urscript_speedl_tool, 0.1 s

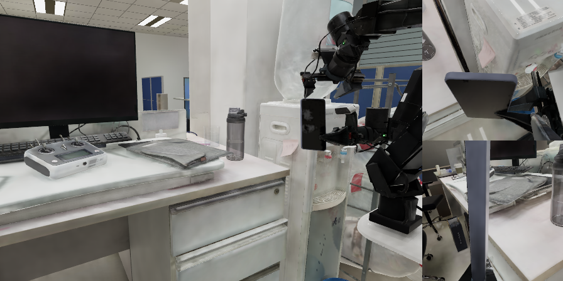R 347 157 779, -100 3 -7, -7 18 98, 9. L 320 27 749, -5 67 74, 100 1 7, 87. Camera 278, 0 21 98, 100 0 0

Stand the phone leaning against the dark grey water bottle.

speedl(in_tool([0.000, 0.000, 0.000, 0.01, 0.00, -0.02]), a=5) # right
rq_move(255) # right
speedl(in_tool([0.000, 0.000, 0.000, 0.00, 0.00, 0.00]), a=5) # left
rq_move(0) # left
